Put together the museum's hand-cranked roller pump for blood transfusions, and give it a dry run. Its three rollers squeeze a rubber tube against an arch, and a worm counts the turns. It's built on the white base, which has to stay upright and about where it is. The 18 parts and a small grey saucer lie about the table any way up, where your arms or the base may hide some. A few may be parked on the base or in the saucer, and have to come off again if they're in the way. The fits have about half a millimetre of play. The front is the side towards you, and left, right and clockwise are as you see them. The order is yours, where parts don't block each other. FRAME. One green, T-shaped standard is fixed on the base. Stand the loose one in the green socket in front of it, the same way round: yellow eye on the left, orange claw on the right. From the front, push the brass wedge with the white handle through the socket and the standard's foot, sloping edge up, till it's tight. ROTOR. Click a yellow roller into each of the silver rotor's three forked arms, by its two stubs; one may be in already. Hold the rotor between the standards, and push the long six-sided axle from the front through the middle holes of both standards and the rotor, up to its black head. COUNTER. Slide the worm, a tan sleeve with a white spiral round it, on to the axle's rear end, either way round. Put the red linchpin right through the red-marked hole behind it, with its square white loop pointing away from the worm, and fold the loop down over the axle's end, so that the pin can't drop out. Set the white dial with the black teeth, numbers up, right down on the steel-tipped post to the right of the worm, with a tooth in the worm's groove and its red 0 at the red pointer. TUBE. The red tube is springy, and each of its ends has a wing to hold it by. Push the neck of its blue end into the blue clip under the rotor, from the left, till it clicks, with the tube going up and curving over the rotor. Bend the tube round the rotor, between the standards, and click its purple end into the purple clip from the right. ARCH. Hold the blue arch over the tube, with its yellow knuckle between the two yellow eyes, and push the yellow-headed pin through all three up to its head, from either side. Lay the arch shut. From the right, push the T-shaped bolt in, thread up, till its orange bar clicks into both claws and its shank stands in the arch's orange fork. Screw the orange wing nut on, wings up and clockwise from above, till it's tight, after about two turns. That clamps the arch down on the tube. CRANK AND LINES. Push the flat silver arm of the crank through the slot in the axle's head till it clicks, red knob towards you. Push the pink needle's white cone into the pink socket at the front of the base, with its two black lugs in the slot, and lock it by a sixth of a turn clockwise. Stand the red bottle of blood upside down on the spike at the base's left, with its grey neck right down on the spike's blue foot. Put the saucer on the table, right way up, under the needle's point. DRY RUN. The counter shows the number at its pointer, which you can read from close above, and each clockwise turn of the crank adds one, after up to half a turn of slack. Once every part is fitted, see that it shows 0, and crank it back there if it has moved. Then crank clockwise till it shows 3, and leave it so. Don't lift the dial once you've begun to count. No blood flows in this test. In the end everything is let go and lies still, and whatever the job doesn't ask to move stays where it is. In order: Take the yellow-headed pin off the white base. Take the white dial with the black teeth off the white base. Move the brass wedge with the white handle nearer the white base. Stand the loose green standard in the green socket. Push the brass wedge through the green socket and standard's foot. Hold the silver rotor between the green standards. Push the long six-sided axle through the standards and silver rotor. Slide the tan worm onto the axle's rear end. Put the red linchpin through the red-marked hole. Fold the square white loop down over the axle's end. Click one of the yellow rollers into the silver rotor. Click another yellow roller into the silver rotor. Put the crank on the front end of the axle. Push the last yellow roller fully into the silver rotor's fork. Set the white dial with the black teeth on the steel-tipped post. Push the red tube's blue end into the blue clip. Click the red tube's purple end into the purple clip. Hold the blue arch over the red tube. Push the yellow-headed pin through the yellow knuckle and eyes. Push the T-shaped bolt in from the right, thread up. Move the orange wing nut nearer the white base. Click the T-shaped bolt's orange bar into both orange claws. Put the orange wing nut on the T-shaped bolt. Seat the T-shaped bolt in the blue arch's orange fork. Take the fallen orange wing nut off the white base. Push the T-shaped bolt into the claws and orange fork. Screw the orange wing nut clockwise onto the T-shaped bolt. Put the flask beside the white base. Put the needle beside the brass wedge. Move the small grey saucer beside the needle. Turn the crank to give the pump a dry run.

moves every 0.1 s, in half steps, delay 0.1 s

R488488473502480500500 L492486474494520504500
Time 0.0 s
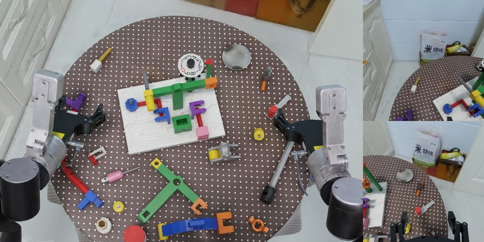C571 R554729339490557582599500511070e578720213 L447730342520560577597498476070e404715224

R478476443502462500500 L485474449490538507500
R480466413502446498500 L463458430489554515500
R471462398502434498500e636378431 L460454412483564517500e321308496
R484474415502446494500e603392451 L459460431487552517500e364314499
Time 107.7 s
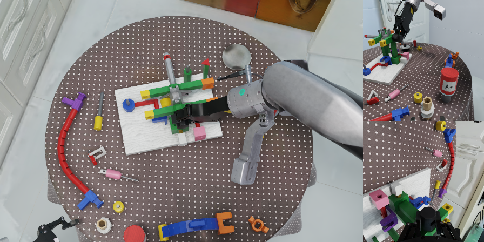C571 R496737336428570502431429484024e590658281 L447753282582537545548500412044e365658233

L496508494
hold
hold
hold
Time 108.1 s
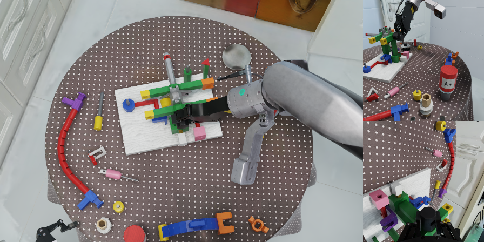C571 R496737336428570502431429484024e590658281 L446754281581536545549499413044e365660234

L521510511502496500500
L535516518502494498500
L537512512
L527512512500498500500
L523512515
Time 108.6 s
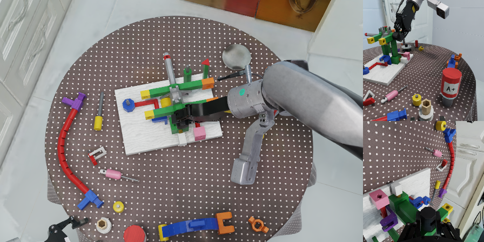C571 R496737336428570502431429484024e590658281 L452757283580535548551499414044e366664236

L523508513502498500500
L517504511
L513504509
L511504511
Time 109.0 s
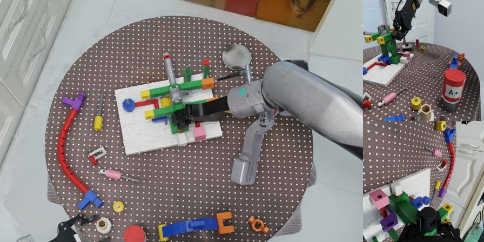C571 R496737336428570502431429484024e590658281 L455758285580535549552500415044e367667237

L513504513
L513504513
L511504513
L507502510
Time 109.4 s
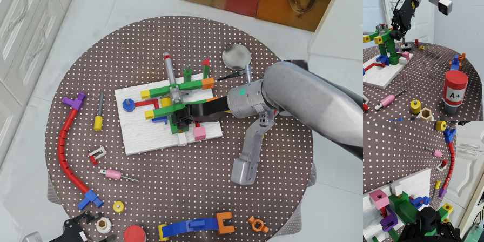C571 R496737336428570502431429484024e590658281 L458759286580535549552500415044e368669238

L502500506502500500460
L500500504500500500460
L500498504500500500468
L500498504500500500472
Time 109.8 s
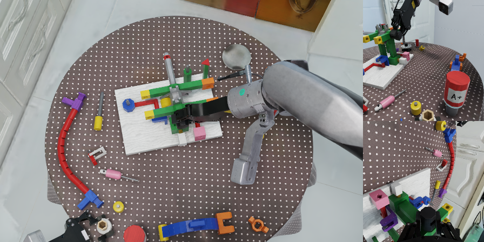C571 R496737336428570502431429484024e590658281 L459760287580535549552500415029e368670239

L500498504502500500472
L500498504502500500472
hold
hold
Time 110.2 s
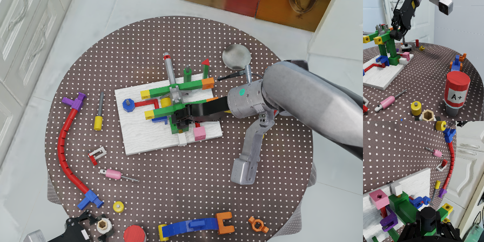C571 R496737336428570502431429484024e590658281 L459760287580535549552500415029e368670239

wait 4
L498474500
L498448502
L488416525504506502490
L477398546508512501490
L468390566516518505490
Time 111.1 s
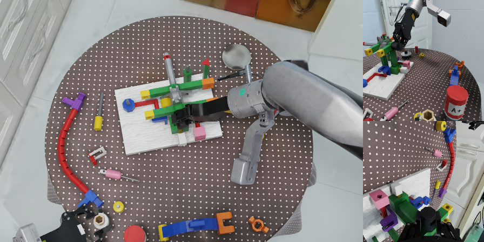C571 R496737336428570502431429484024e590658281 L458750288581535547550501413029e366663236

L471396572520522507490
L486414585527528512490
L498432592533534520490
L517452603542544525490
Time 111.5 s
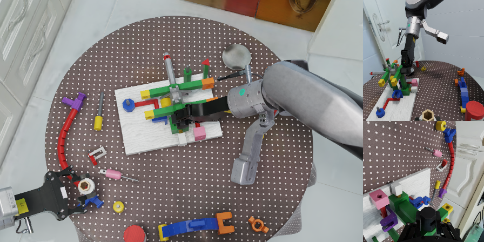C571 R496737336428570502431429484024e590658281 L454730304587534535531518406029e365654234

L529468608548550529490
L538474614550552531490
L540474614550552531490e545572603
L542476619549544537490e555562607
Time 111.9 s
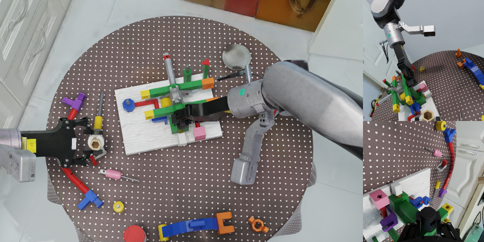C571 R496737336428570502431429484024e590658281 L458725321588544518494547412029e368663246

L542482621549536539490
L543484627551528545490
L543486631551520549490
L543488631551516551490
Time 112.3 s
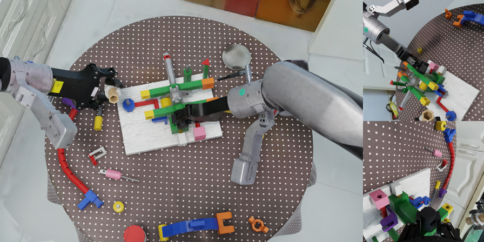C571 R496737336428570502431429484024e590658281 L465723350571568516450566444029e382671269

L543492629552516553490
L546500621547514549490
L551506611543514545490
L563540568528510530490
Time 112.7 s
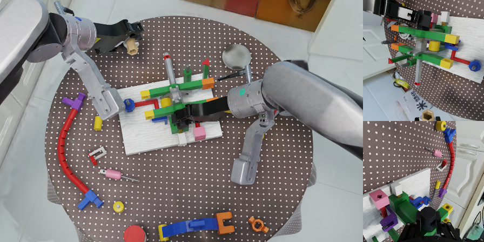C571 R496737336428570502431429484024e590658281 L472723376545581538422556473029e398669285

L576568531515506515490
L562576504505502508490
L548564493
L522534495
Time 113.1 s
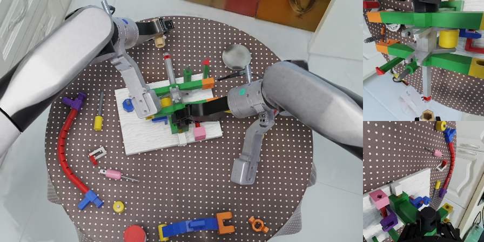C571 R496737336428570502431429484024e590658281 L485734383538581545415550482029e411672292

L506514496
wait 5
L498504498
L498506496
L500504496
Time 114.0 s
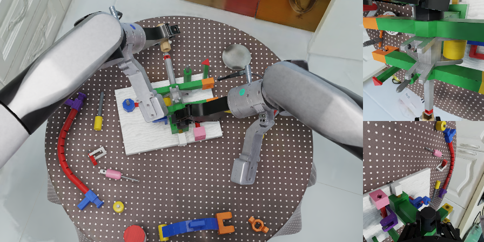C571 R496737336428570502431429484024e590658281 L487737383538581545415549482029e413673292

L502502496
L502502494
L501502492
L501502490
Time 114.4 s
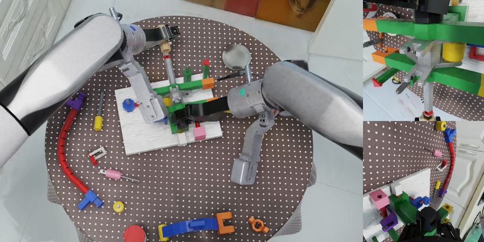C571 R496737336428570502431429484024e590658281 L487737382538581545415550482029e413673292

L501502490
L503502486
L503502484
L503502484
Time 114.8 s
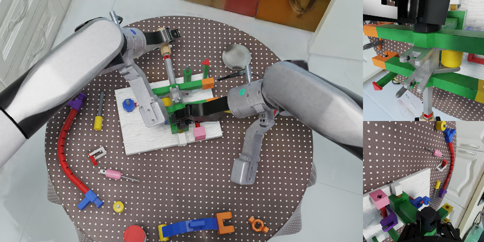C571 R496737336428570502431429484024e590658281 L487737380537581545415549482029e411674291

L503502484
L505504480
L505504482
L505504482
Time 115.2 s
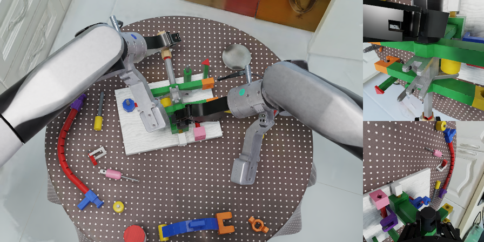C571 R496737336428570502431429484024e590658281 L487737378537581546415549482029e410674290

L505504482
L505504482
L505504482
L505504482
